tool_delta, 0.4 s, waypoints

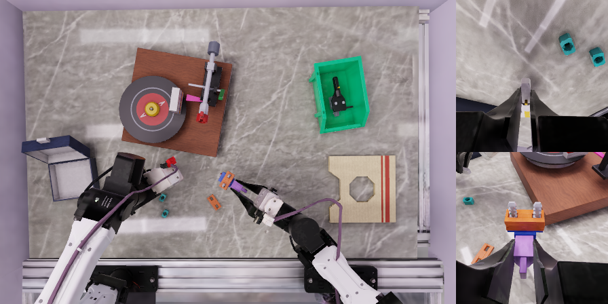R 18 758 -89, -85 12 51, 51 2 86, 20. L -246 801 -109, 8 100 5, 53 0 -85, 9. Camera 856, -1 100 0, 100 1 0

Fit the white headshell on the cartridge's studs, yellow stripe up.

R500500500500500500480 L541509482498495451491
